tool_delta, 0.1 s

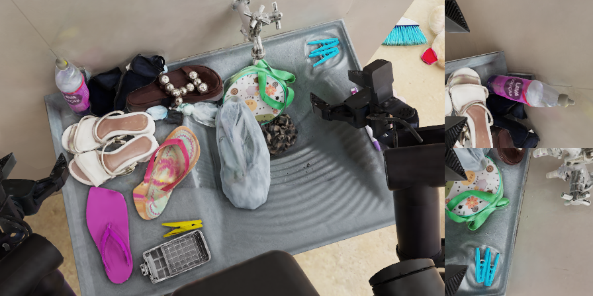R 248 880 403, -41 61 68, 86 1 51, 103. L -403 861 226, 1 58 82, 100 -1 -1, 103. Camera 1010, 0 96 27, 100 0 0

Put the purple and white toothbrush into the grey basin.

R473517496496494502500
